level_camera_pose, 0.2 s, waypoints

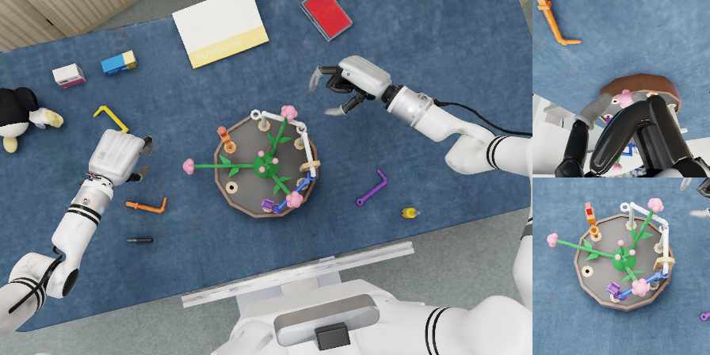R 119 820 249, -82 31 -47, -54 -18 82, 47, tips -23 95 124, -38 136 140, -30 83 79, -44 83 63, -60 81 54. L -260 861 122, 51 86 -7, 21 -5 98, 24, tips 17 98 120, 42 120 139, 32 81 77, 43 81 61, 56 86 48. Camera 1008, 0 99 10, 100 0 0
R530705312418531453446482582047t500500500i500500500m500500500r500500500l500500500 L435715281551586493521495598024t500500500i500500500m500500500r500500500l500500500

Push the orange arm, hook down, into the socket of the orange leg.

R530705312418531452446482582053i500499500 L432719276550586493521495598030t500500499
